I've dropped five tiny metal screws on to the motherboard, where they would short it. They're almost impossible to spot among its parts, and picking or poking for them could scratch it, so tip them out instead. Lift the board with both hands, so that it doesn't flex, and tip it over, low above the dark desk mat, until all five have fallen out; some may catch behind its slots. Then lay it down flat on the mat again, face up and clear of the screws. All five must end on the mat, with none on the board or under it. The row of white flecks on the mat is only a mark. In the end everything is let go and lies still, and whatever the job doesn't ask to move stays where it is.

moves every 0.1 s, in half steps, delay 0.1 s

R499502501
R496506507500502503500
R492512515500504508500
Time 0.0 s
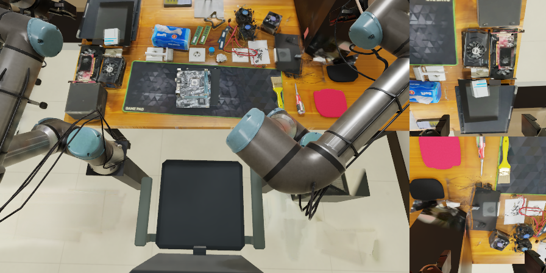C570 R623661415501587549400500502088 L384662420501587549400500504088

R487522523501508511500
R480532533501510517500
R472542545501514523500
R463552553500518530500
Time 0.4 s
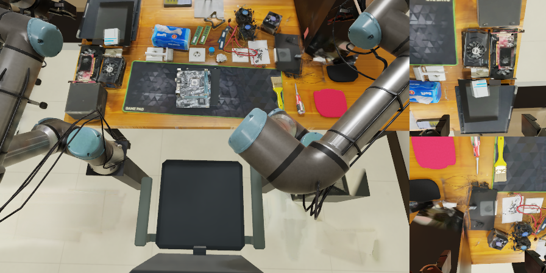C570 R621663418499587549400496504088 L384662420501587549400500504088

R453562560499520534500
R444572565496524540500
R431580570495526544500
R420590570492528547500
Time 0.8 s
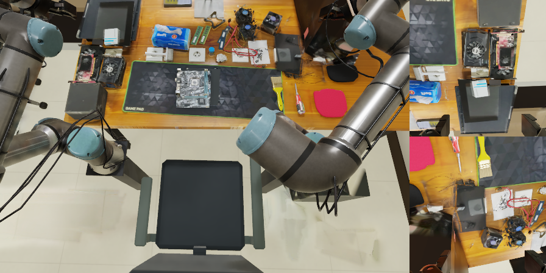C570 R616670424491586550402483512088 L384662420501587549400500504088

R406598568490530550500
R391606566487532553500
R380612561483534555500
R367618554477534558500
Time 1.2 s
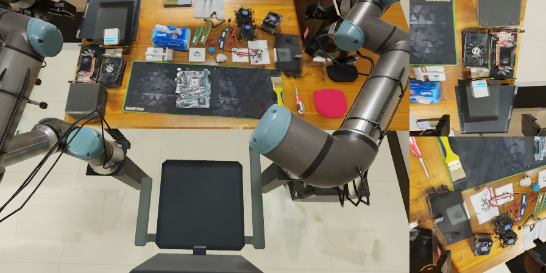C570 R606682433479585548410464525088 L384662420501587549400500504088

R356622545473536559500
R346626533469536558500
R337628519466536558500
R330630505462536557500
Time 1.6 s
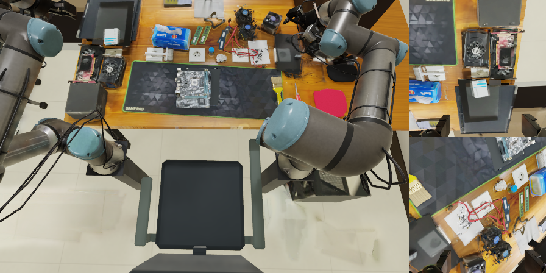C570 R589696439466583544426447542088 L384662420501587549400500504088

R324630491457536556500
R322630476452536553500
R320626460449536551500
R322622446446536548500
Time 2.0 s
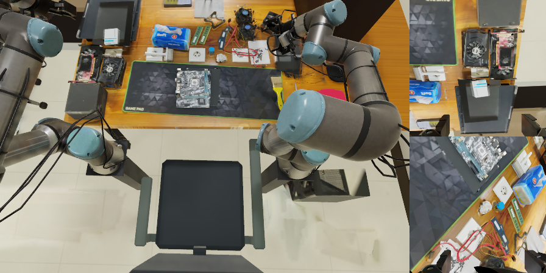C570 R569712439452580536447441561088 L384662420501587549400500504088

R327618432443534545500
R332612420443532542500
R340606408441530538500
R350600401441528535500
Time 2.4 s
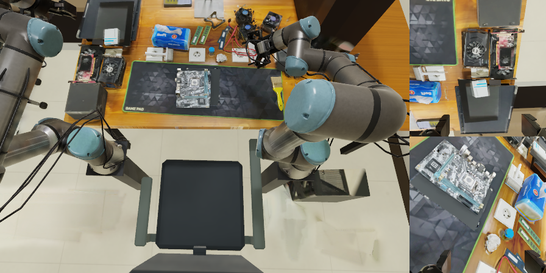C570 R548726432441577525468449580088 L384662420501587549400500504088

R359592396441526530500
R370584393443526527500
R383576391444524522500
R396568394448522518500
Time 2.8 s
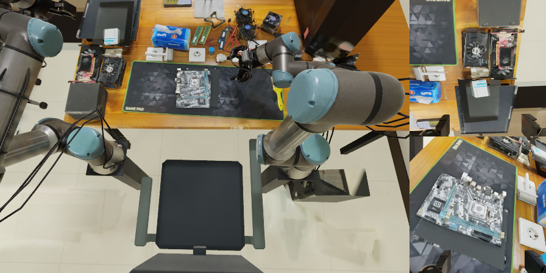C570 R530737420433573514484467593088 L384662420501587549400500504088

R409560398453518516500
R422550405457516512500
R434542415461514510500
R447534427468512509500
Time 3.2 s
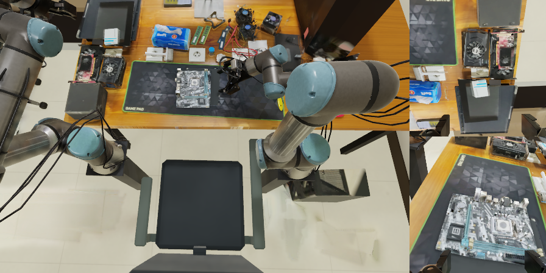C570 R519745408429570505494486599088 L384662420501587549400500504088

R459526441475508507500
R471520457482506505500
R482512473489504503500
R491508483493502502500
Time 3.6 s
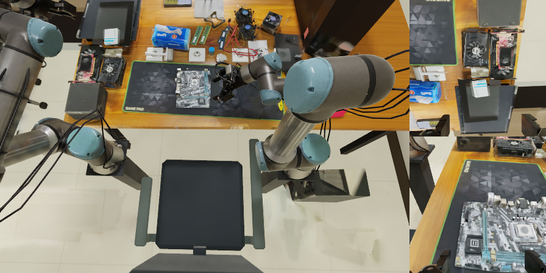C570 R513748400427568500498498600088 L384662420501587549400500504088

R494504492
R497502494
hold
hold
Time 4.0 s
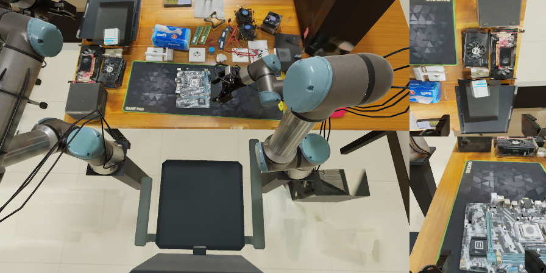C570 R513749399427568499499500600088 L384662420501587549400500504088

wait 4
L504502504
L516506512493502499500
L535516529484504499500
L560526547474506498500
L587540565463510496500
L613556581453510495500
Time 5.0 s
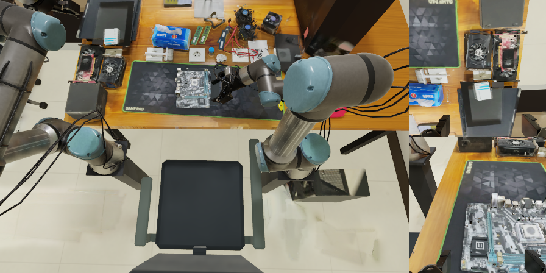C570 R512749399427568499499500600088 L387664423502590544400500505088

L636576594443512494500
L658596603435512495500
L678618608428510496500
L692638607422510499500
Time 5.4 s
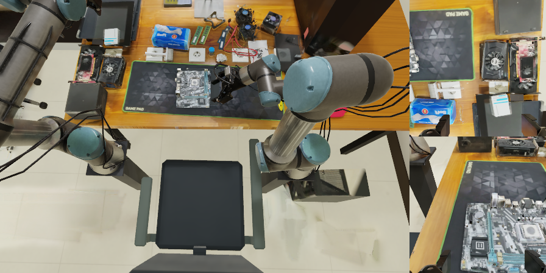C570 R512749399427568499499500600088 L403672434506597523401504509088

L651614581439506499500
L658630573436504502500
L663648567434502502500
L680674564427500503500
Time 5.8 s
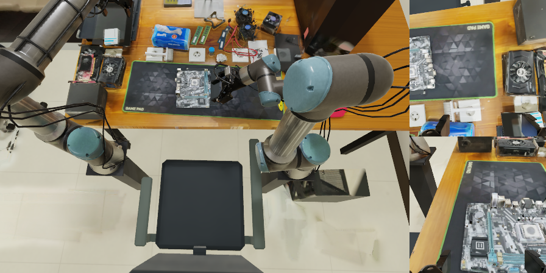C570 R512749399427568499499500600088 L423687445507600494401507511088

L645644548442500504500
L651660540438498506500
L649674530438498509500
L657692521434496510500
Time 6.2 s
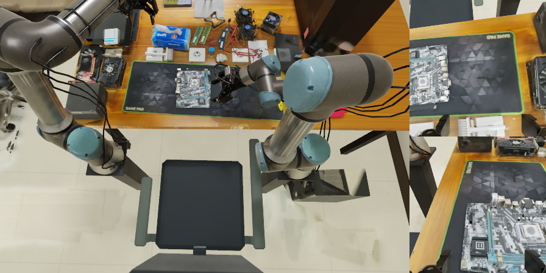C570 R512749399427568499499500600088 L442705452505594467401508509088

L622656514448496510500
L618660504448496510500
L609660496451494512500
L606662491451494512500
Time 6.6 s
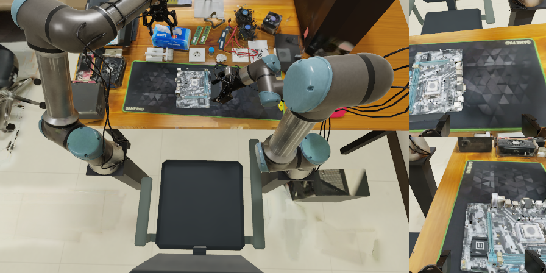C570 R512749399427568499499500600088 L458726454502584446400506505088

L597654486455494513500
L580634484462494512500
L560602484472496510500
L538566488480496507500
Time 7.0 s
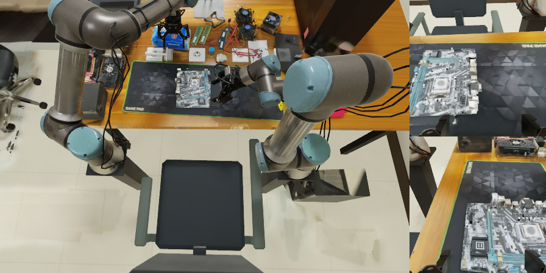C570 R512749399427568499499500600088 L469744453500573431400502502088

L524540492489498503500
L513520495493498502500
L507510498
L504506498
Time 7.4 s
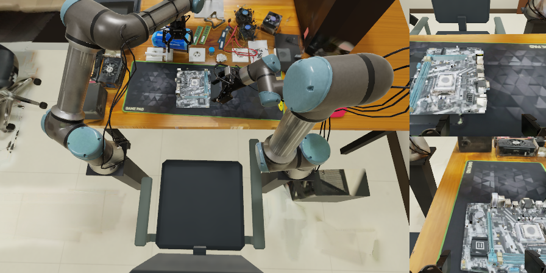C570 R512749399427568499499500600088 L473750452499568427400500501088

L503502500
hold
hold
hold
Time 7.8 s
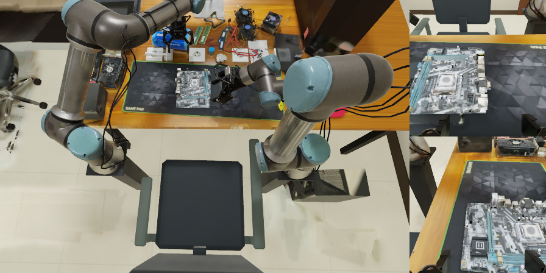C570 R512749399427568499499500600088 L473750451500568426400500500088

hold
hold
R492508500500500500473 L500506492500500500460
R484518499500500500473 L498514485500500500460
R476526500500502500473 L499520477500500500460
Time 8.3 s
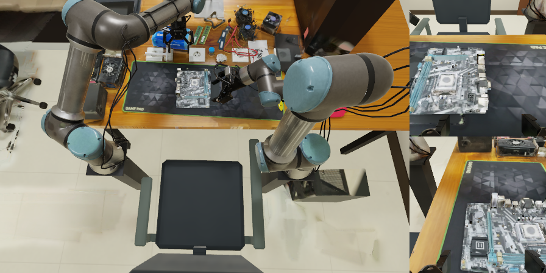C570 R512749399427568499499500600088 L473751451499568426400500501088

R470532497 L499520475
R473528497500502500484 L499516477503500500464
R473530497 L497518476503500500478
R473530497 L497518476501500499492
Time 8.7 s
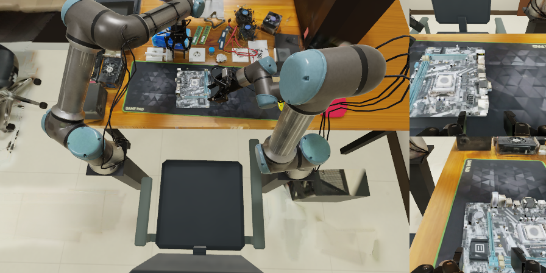C570 R509752399427568500499500600060 L473753448499568426400500501049

R473530497 L497518476501500499494
R473530497 L499518477
R474528496 L499516477
R479524497500502500500 L499514480
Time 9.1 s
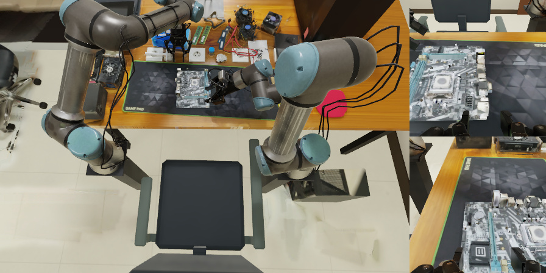C570 R506756398427568500500500600060 L473756446500568426400500501042

R479522497 L501512482
R480520498 L499512483
R482518499 L499512483
R482518499 L501512484
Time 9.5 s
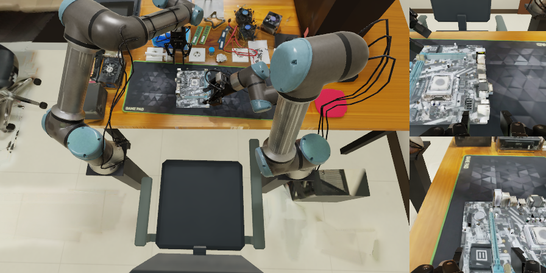C570 R504759398427568500500500600060 L473758443500568426400500501042

R484516499 L499510486
R484514499 L501510487
R487512499 L501508487
R487512499 L499506489
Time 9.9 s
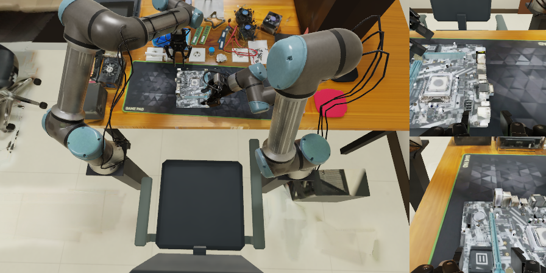C570 R502760398427568500501500600060 L473760441500568426400500501042

R490510499 L499506489
R490510499 L500504492
R490508499 L500504492
R493508499 L501504493
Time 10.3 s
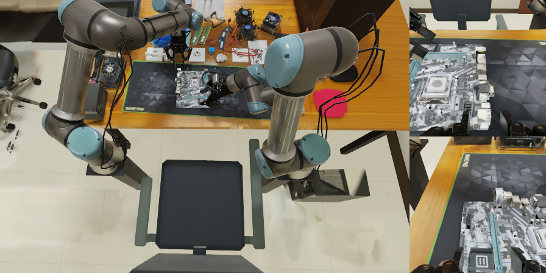C570 R500762398427568500501500600060 L473761440500568426400500501042

R493508499 L500504494
R493508499 L500504494
R493506499 L500502494
R493506499 L500502494
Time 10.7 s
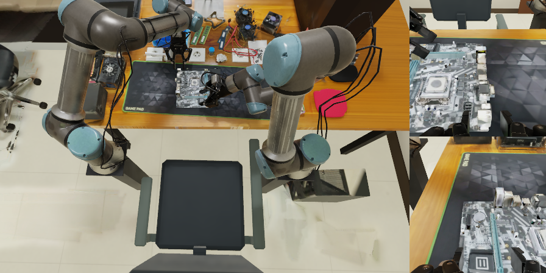C570 R500763398427568500501500600060 L473762439500568426400500501042

R493506499 L500502494
R493506499 L500502494
R493506499 L500502494
R493506499 L500502494
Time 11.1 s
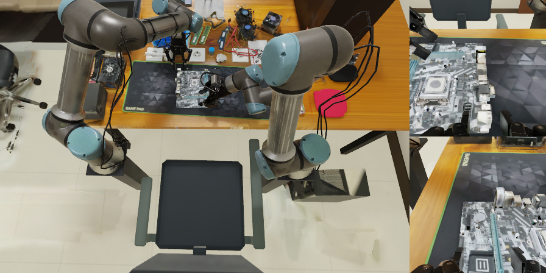C570 R499763398427568500501500600060 L473762439500568426400500501042

R493506499 L500502494
R496506499 L501502496
R496504499
R499504499
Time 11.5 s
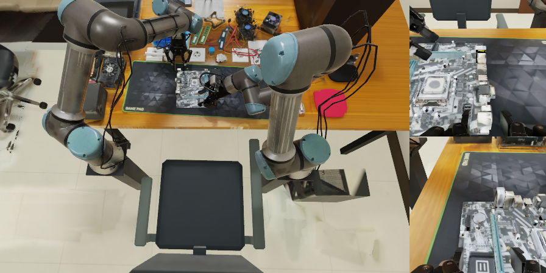C570 R498764398427568500501500600060 L473763438500568426400500501042

hold
hold
hold
hold
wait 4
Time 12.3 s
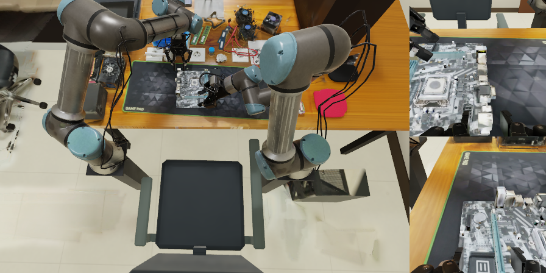C570 R498764398427568500500500600060 L473763438500568427400500501042

hold
R500500500500500500460 L500500500500500500460
R500498500500500500460 L500500500500500500460
R500498500500500500460 L500500500500500500460
hold
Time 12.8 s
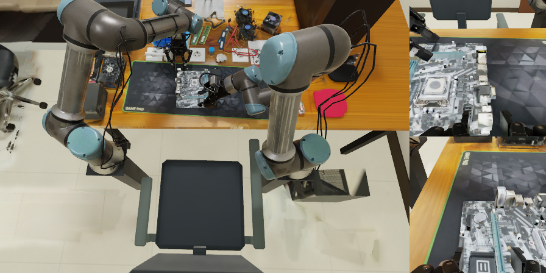C570 R498764398427568500500500600055 L473763438500568427400500501037

R500498500500500500460 L500500500500500500468
R500500500500500500460 L497500500500500500481
R499500501500500500460 L497500500500500500481
R499500501500500500460 L497500500500500500481
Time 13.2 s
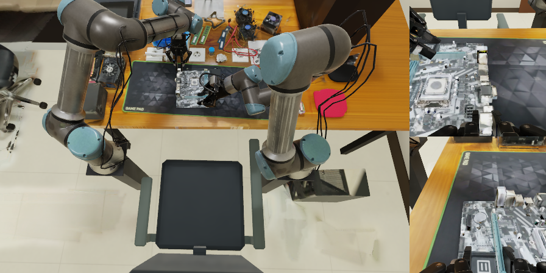C570 R498764398427568500500500600041 L473763438500568427400500500019

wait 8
R503488500503500494490 L500490500501500496490
R504474501504500487490 L501482501504500490490
R513452512507496477490 L506464508506496478490
R524434522510492468490 L512450514510492468490
R530436527511490467490 L516452518510490468490
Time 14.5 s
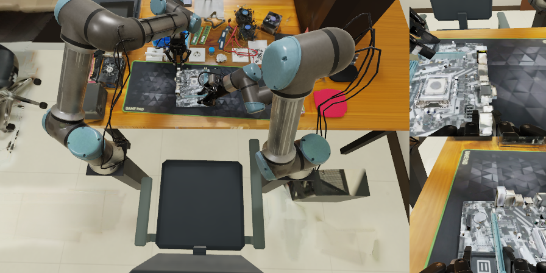C570 R498762398430571501500499600041 L473761438503569428400504500019

R534444528511490470490 L521458519510490471490
R535454527510490474490 L525466520510490474490
R535462527509492478490 L526472519509492478490
R535466527510492480490 L526476519509492478490
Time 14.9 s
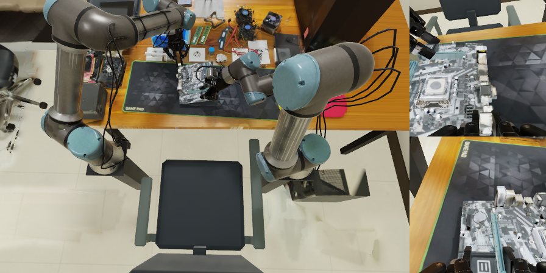C570 R502755402440580501496495600041 L475756440515571431401517497019

R531470523508494483490 L523480516508494483490
R531474523509494484490 L525482517508494483490
R534476522509494484490 L528484517509494484490
R537478525509494484490 L531484520509494484490
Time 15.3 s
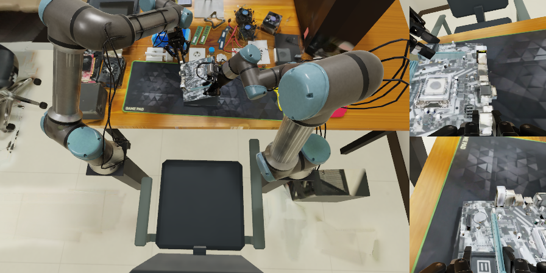C570 R506752405446584503492492599041 L478753442522572434403525495019

R538480527511492485490 L532484521509494484490
R540480528511492485490 L532484521509492484490
R540480528511492485490 L532484521509492484490
R535482524509494487490 L529486518508492485490
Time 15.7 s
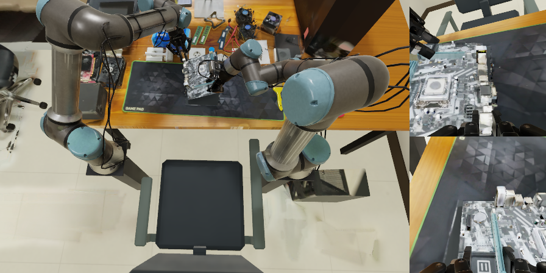C570 R510749408451587504489489599041 L481751445528573438405531493019

R536482522511494485490 L532484518509494487490
R538482524512494487490 L532484518511494485490
R539482525512492487490 L532482518512492487490
R539482525512492487490 L533482520512492487490
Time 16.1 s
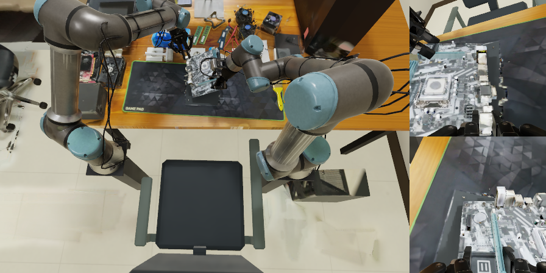C570 R515747411456590507486485598041 L485750447534573441407537492019

R541484526513492485490 L535482518513492485490
R542484525513492485490 L535482518513492485490
R536486522512494487490 L531484517511494488490
R536486522514494488490 L532482515514494488490
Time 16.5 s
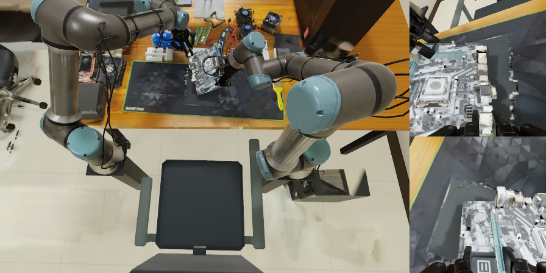C570 R519745414461592511481481596041 L488747449541574447410543491019

R536484522514492488490 L530482514514494488490
R538484524516492488490 L532480515516492488490
R539484525516490488490 L532478515516492488490
R541482526518490486490 L533478517518490486490
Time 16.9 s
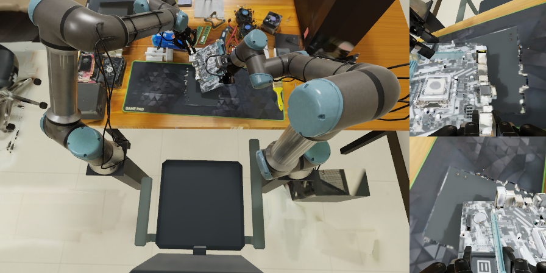C570 R524744417466593515478477595041 L492745451546575452413548491019

R532486518514492491490 L526482513512492490490
R532486518517492491490 L526480510515492489490
R533484520518490489490 L524476509518490489490
R535484521522490488490 L524472509521490486490
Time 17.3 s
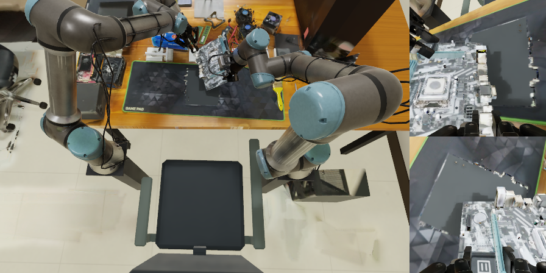C570 R528742419469593520473472592041 L495743453551576459415552492019

R531486520521490489490 L522474509519490488490
R528484520526488486490 L516470504525488488490
R526482519532484486490 L511464499530486484490
R520484513526486489490 L508470497525488488490
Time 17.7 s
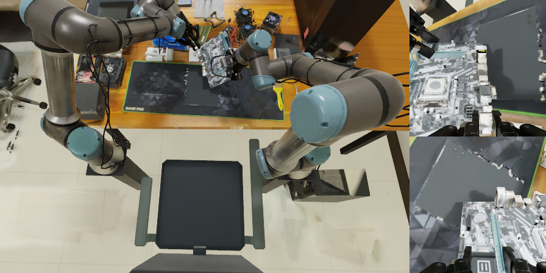C570 R531740422473592527468465588041 L497740454556576468418557493019

R513484509528486487490 L499470489528486487490
R504484504528486487490 L492470485526486489490
R500484503529486489490 L486470482528486490490
R496486502529486489490 L482470478529486489490
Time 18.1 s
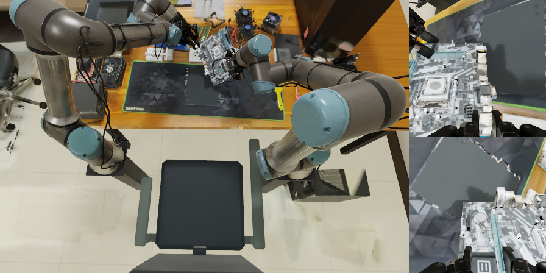C570 R533739423476590536460457581041 L497736454562576480422562495019

R494486500532484489490 L480470474532484489490
R493486499531484490490 L480472474529486489490
R493488499532484489490 L480474471532484489490
R493488499535484488490 L479474470533484487490
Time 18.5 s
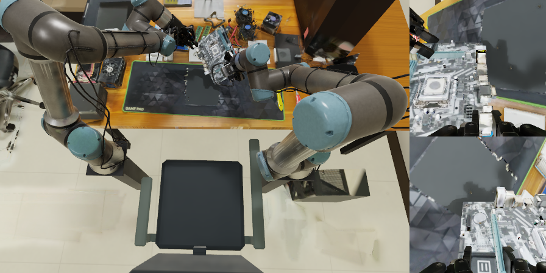C570 R533737424477586546453449573041 L494733451566575494425566498019

R493490499531486490490 L482478473529486489490
R493490499533484487490 L482480470532486486490
R491488498535484486490 L480482468533486484490
R494490497528488487490 L483486474528488487490
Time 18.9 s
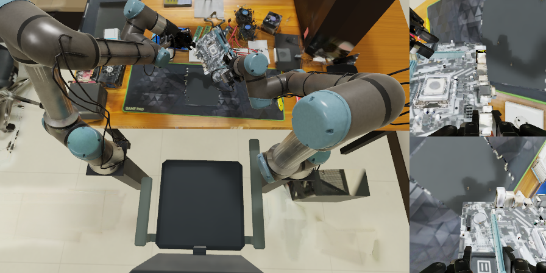C570 R532736424478581554448443564041 L492730448569572507428569502019

R491490498529488486490 L483488471529488486490
R491492498532488486490 L482490470530488484490
R491494495536486484490 L481492467535488483490
R491494495539486481490 L481494464536486481490
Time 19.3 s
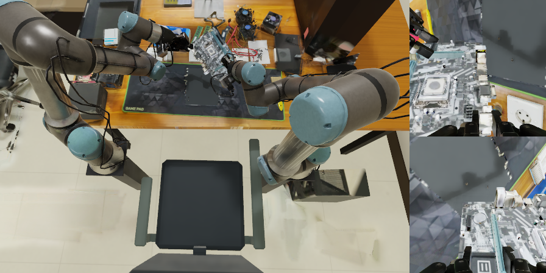C570 R531735424480574564440439552041 L489729445573565521432573508019

R493494493540484483490 L481496461539486481490
R493496493540484483490 L483498460539486481490
R492494490540484483490 L485496457540486483490
R494492489542484484490 L485494457540486483490
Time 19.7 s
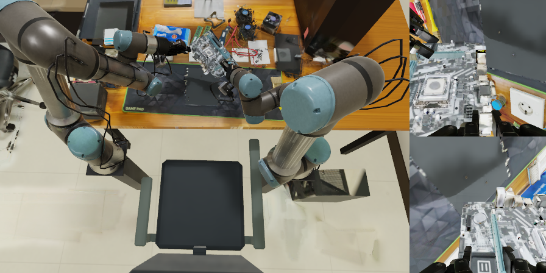C570 R530734423481564574433436537041 L486728441575555536437576516019

R495488487540486485490 L488492454539486484490
R495486485539486487490 L489490455538488485490
R497486486532488489490 L492490461531490487490
R497484486531488490490 L494488462528492490490
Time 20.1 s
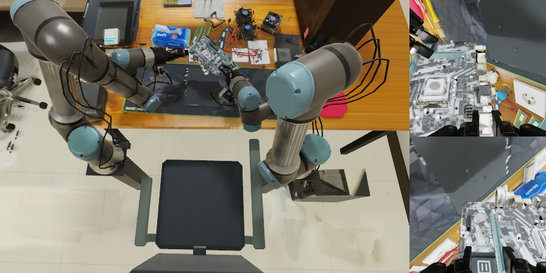C570 R529733422480552583427436523041 L484727436576543549440576526019

R498484487528490490490 L496490466525492490490
R498486487527490492490 L497490468524492492490
R498488490522492493490 L499492472521494492490
R498488487522494493490 L499492475522496493490
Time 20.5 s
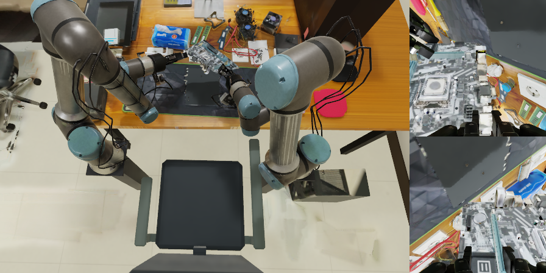C570 R529732421478543587423437512041 L483726432576534556442575532019

R497488486522496493490 L499494477522498493490
R495488485524498492490 L499494477522500493490
R497490486522500493490 L499496480521500495490
R495492487521500495490 L498498482520500493490
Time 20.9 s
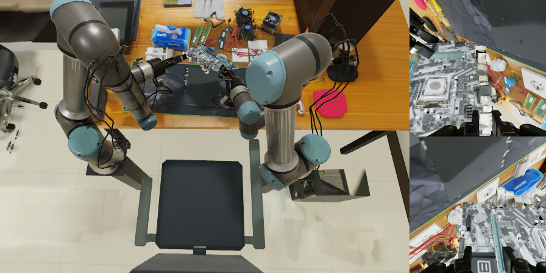C570 R529730420478535591421438505041 L483725430575526560444574538019

R495494487520500493490 L499500483518500495490
R495496487518500495490 L499502483518502495490
R495498487515500495490 L501502484515502495490
R497498489515498495490 L501502484515502495490
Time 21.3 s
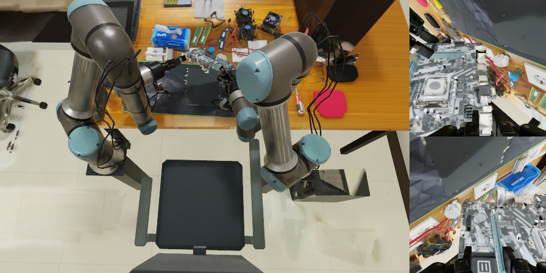C570 R528730418479528593420440500041 L482724428576520562446572544019

R497498489514498497490 L502502486514502497490
R498500490511498497490 L501504487511500497490
R497500492511500497490 L502504489510500498490
R497500492508500497490 L501506490508500497490
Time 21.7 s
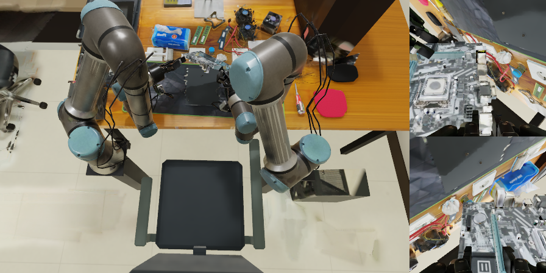C570 R528730417479523595419441496041 L482724427576515563447570548019

R497502492508500497490 L501506490507502498490
R497502492508500497490 L501506490507502498490
R498502493508500497490 L501506490507502498490
R498502493508500497490 L502506491507502498490
